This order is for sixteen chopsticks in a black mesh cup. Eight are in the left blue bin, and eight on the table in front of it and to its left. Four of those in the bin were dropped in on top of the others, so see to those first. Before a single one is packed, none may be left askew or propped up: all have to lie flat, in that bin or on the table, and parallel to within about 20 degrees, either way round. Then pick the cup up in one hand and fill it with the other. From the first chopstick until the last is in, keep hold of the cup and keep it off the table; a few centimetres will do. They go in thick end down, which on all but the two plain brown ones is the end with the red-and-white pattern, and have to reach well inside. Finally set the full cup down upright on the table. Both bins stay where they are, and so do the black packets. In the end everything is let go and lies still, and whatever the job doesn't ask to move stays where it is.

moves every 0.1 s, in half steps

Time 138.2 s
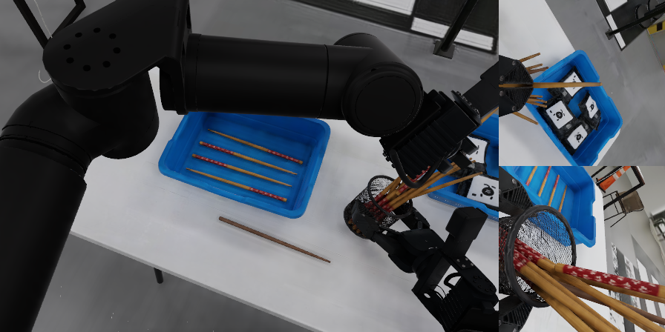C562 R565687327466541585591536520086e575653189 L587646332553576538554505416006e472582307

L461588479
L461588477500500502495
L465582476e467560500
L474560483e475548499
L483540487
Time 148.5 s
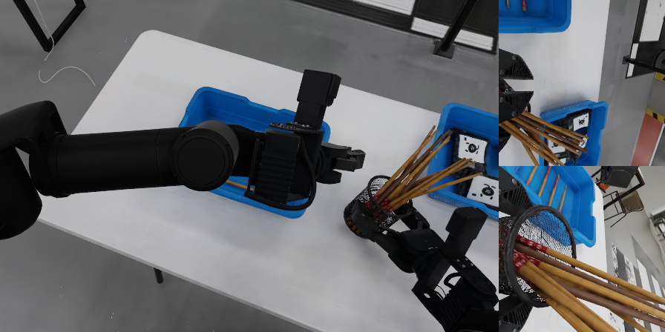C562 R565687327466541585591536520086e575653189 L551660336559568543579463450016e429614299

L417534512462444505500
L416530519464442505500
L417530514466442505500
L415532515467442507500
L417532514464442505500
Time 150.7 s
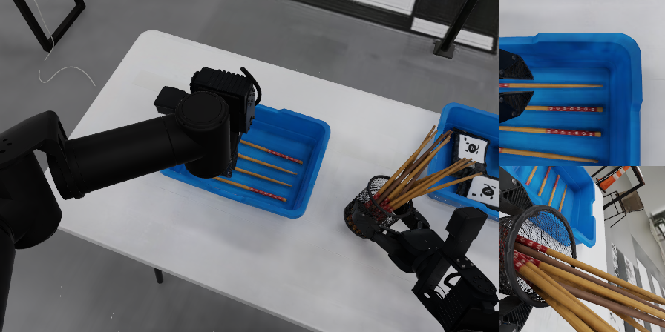C562 R565687327466541585591536520086e575653189 L494696346499600495533506594016e434619298

L500532500
L499546494
L499548494e506504499
L497540495e504500501
L494528499
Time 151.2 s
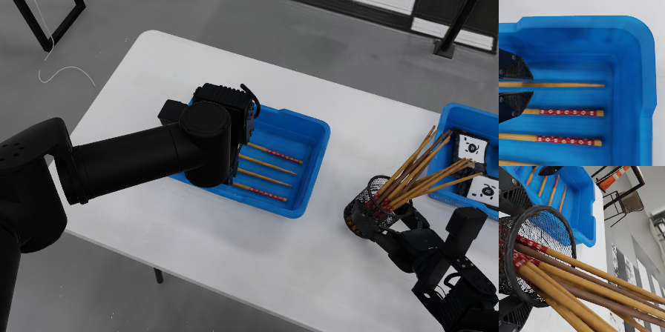C562 R565687327466541585591536520086e575653189 L494705346499600495533506594016e435621297

L498518500
L499516496
L499510496500502502484
L499506494500502502484
L499504496500500500491
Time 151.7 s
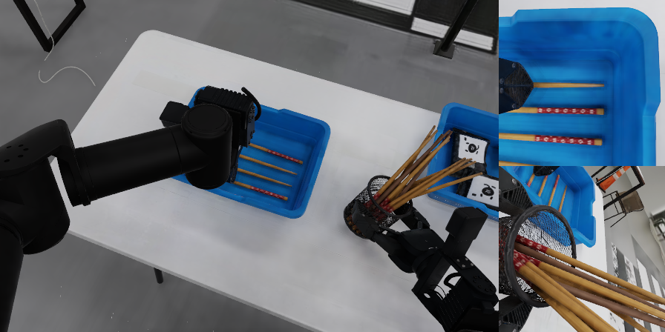C562 R565687327466541585591536520086e575653189 L494707347498600495533505594001e436622297

L497506496
L497506495
L497506495
L497506495
L497506495
L497506495
L497506495
L499502496500500500514
L500498498500500500509
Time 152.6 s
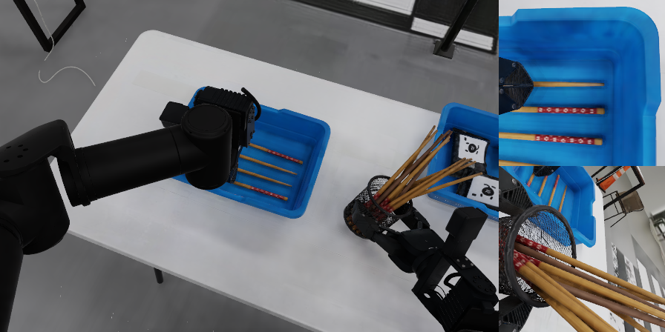C562 R565687327466541585591536520086e575653189 L494707347499600496533505594005e436621297

L500466502500500500515
L501434506500500500509
L502432512502500500506
L502450510
L501474506
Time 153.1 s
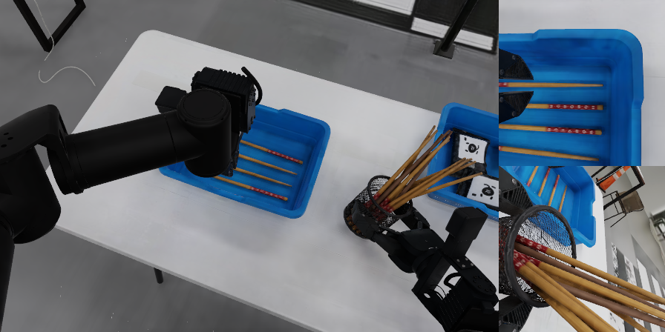C562 R565687327466541585591536520086e575653189 L494695347499600495533505594016e434617299

L501490504e495486507
Le497490505
L499496504
hold
hold
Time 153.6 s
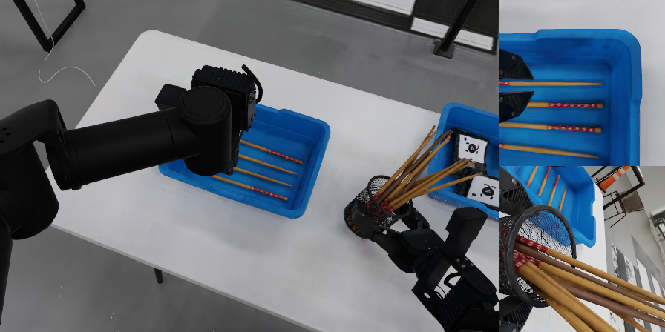C562 R565687327466541585591536520086e575653189 L494695347498600495533505594016e433616300

hold
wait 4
L498482498500500498500
L496464499499500496500
L487448505500500480500
L478440504499500464500
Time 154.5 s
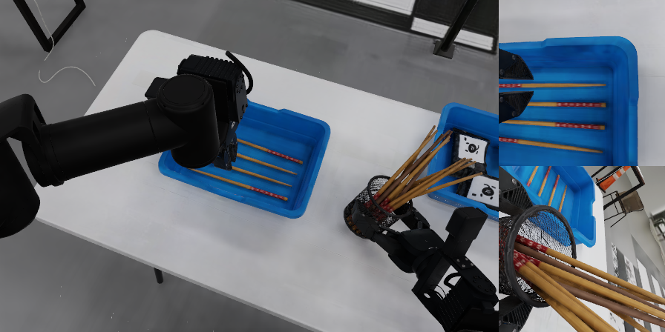C562 R565687327466541585591536520086e575653189 L494688347505600494534504594016e428614300

L478498504499498476500
L498558498500498492500
L507566486
L501544494e513536483
L500520500e508526488
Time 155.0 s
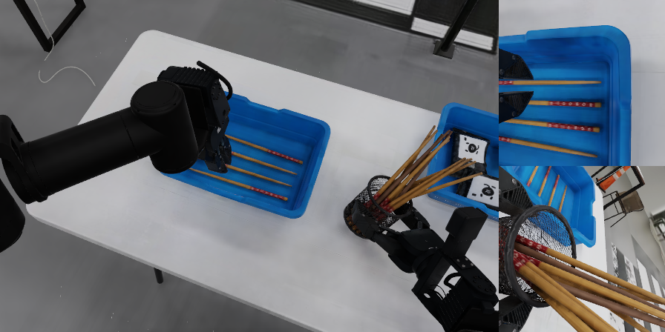C562 R565687327466541585591536520086e575653189 L492694347516599495534500594016e422618295

L503510493
hold
hold
L502518498
L504536497
L507546495
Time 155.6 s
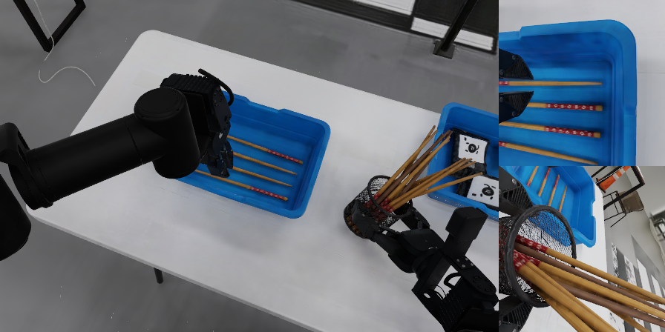C562 R565687327466541585591536520086e575653189 L493699347517598494533500594016e424621294

L507548493
L505542493e516530487
L503534495e515528485
L503522495
L502514498
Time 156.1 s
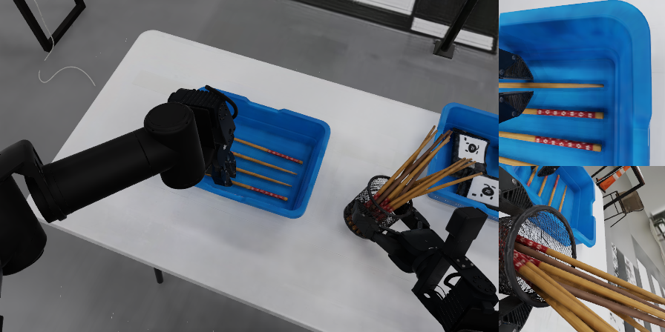C562 R565687327466541585591536520086e575653189 L494707346516598494533500594016e427626292

L500508500500500500484
L502504500500500500484
L500502500500500500491
L500502500500500500495
L500502500500500500495
L500502500500500500495
L500480500
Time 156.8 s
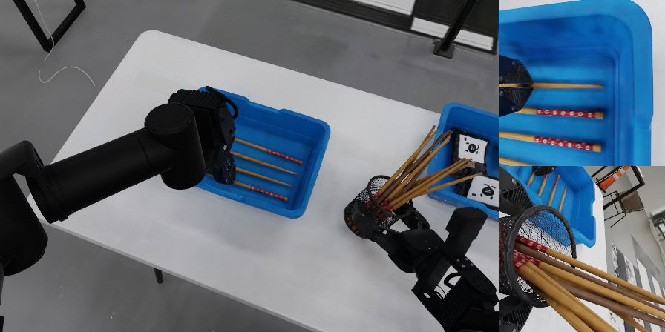C562 R565687327466541585591536520086e575653189 L494707346516598494533501594006e427625292

L500456500502502500495
L501408504506506499495
L501374506506508501495
L506356509508510500495
L508356509510510498495
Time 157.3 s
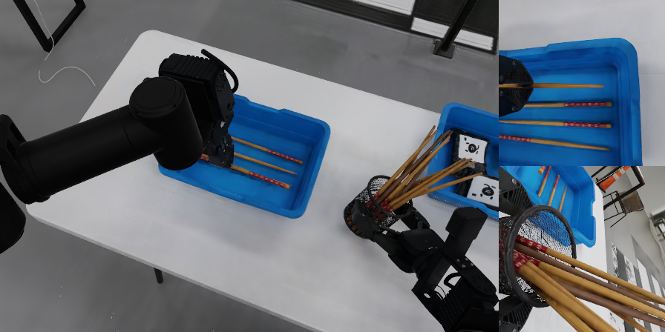C562 R565687327466541585591536520086e575653189 L494685345515599495538499592006e422618295

L538378498520528500495
L567398491529544502495
L592428472531556504495e525456532
L599442474538560505495
L602450472538564507495
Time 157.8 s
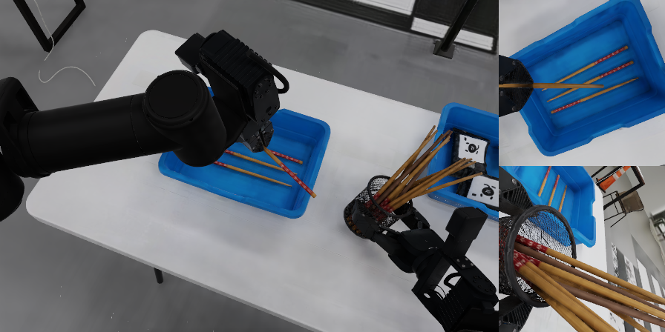C562 R565687327466541585591536520086e575653189 L513660342514598517574478563006e426607301

L604452469536562507495
L604450471538560505495
L604450469538562505495e546450528
L600452470536562507495e546440528
L599448474538560507495
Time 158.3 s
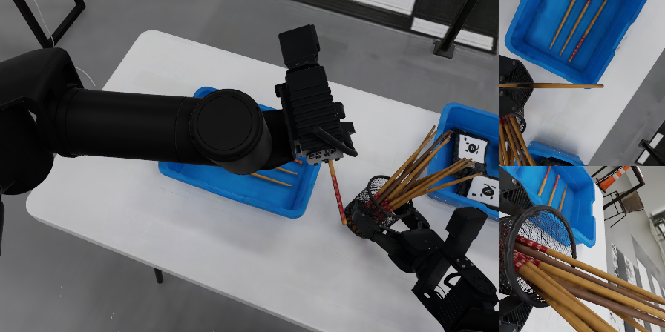C562 R565687327466541585591536520086e575653189 L540648334526589538596471504006e438598307

L599450476538560507495
L599452474538560507495
L599450476538558505495
L599450474538558505495e558440507
L604468488538560507495e562444504
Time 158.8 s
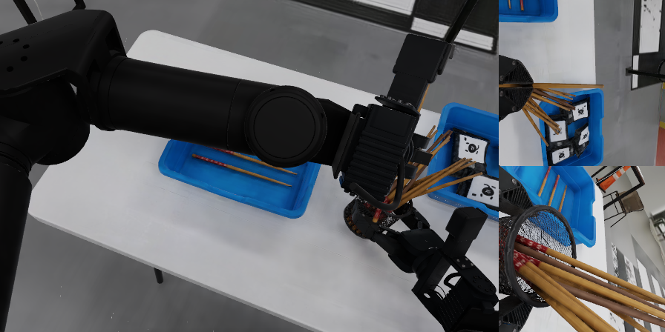C562 R565687327466541585591536520086e575653189 L568636327547575546581484443006e453588310

L604484502538560509495
L590518523532548506495
L579538537527538505495
L547542533518522507495
L529526521509512504495
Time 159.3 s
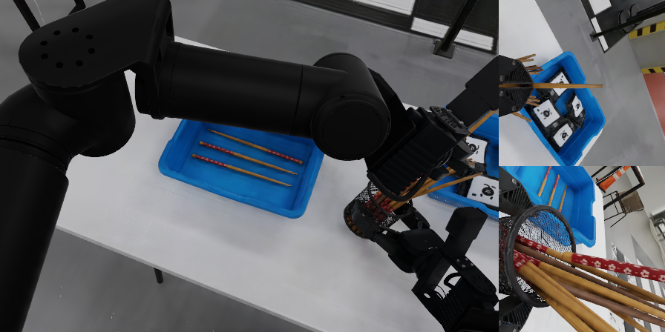C562 R565687327466541585591536520086e575653189 L588642331561567543555504417006e466583309

L513510512504506501495
L501502506
hold
hold
L491520496
L482542489
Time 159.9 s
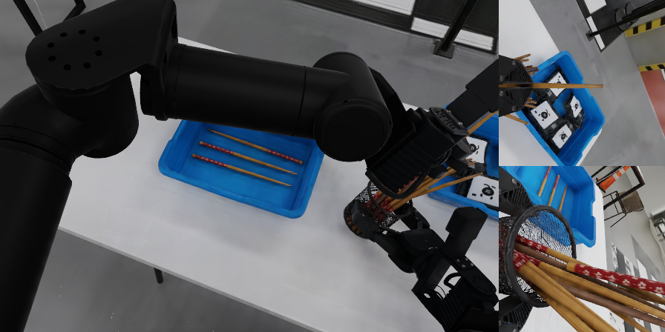C562 R565687327466541585591536520086e575653189 L588644332561566543554505416006e467584308

L468570482
L461582477
L460584475
L465580476e471556496
L474556483e477544496
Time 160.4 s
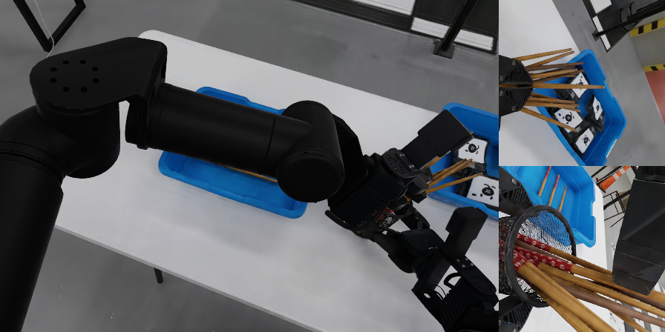C562 R565687327466541585591536520086e575653189 L580662328561566543554506416006e460594309

L483536485
L495512493498500498514
L497508495498500498512
L499504496498500500509
L499502496
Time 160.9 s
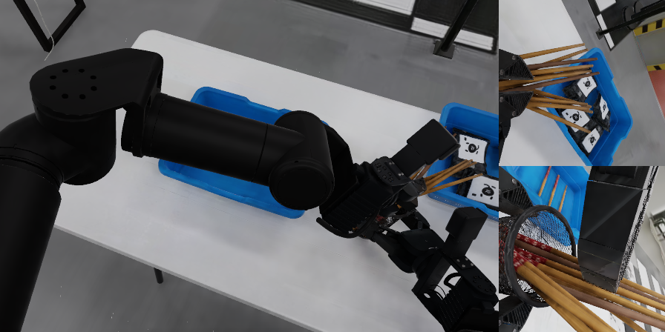C562 R565687327466541585591536520086e575653189 L578665327561567542554504416016e458597308

hold
hold
hold
L486484491500502502500
L470470482
L435464492512522510500
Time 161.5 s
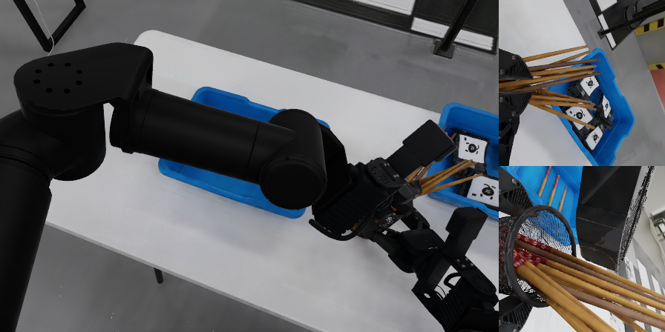C562 R565687327466541585591536520086e575653189 L573662324561568540550507413016e454594309

L405472503522540520500
L392492534531548524500
L400512542534556526500
L388526553529552531500e420468487
L384528554525550534500e423472483
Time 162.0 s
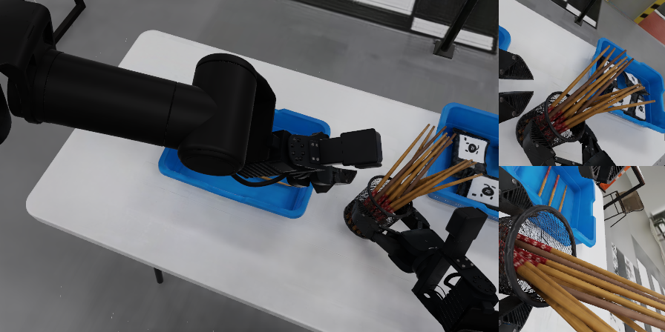C562 R565687327466541585591536520086e575653189 L547663333561574529499537407016e434581309

L379530557510536541500
L372532556495524548500
L375524568484508552500
L371526570477494558500
L394548562478494555500e568494515
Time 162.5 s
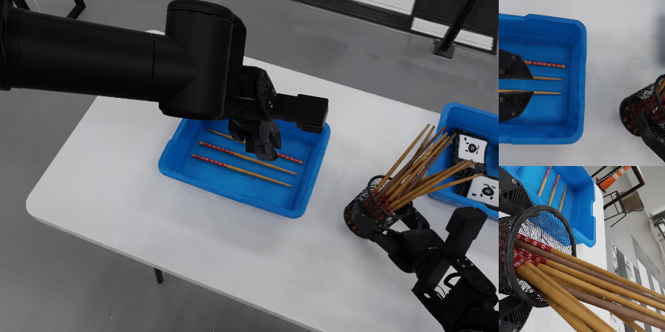C562 R565687327466541585591536520086e575653189 L515673347524597509471516406016e434572308

L407574555480496551500e583524516
L442602524485500536500
L474608511496506521500
L491584496496506511500
L493554495497502505500
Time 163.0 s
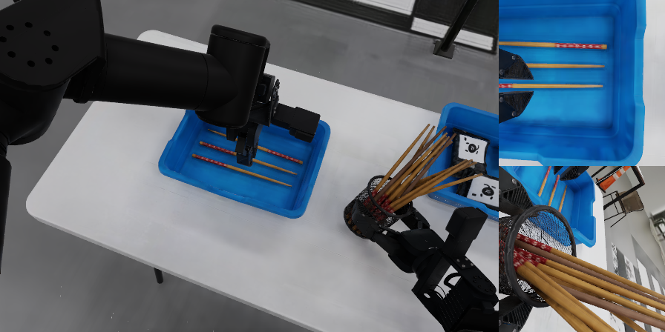C562 R565687327466541585591536520086e575653189 L505693352501600501467501406016e449581310

L496524501
L498510498
hold
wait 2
L502518498
L502534498
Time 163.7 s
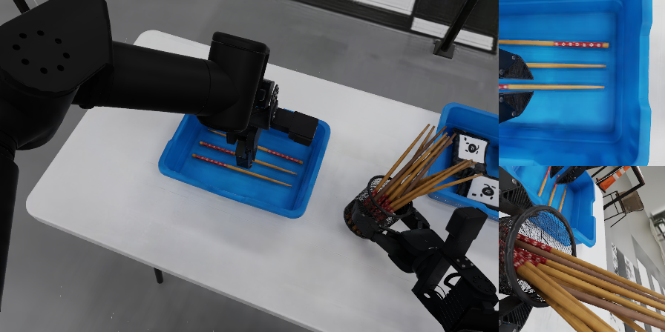C562 R565687327466541585591536520086e575653189 L505697352501600501467501406016e451584310

L501546496
L502548498
L502540498
L502530498
L500518500
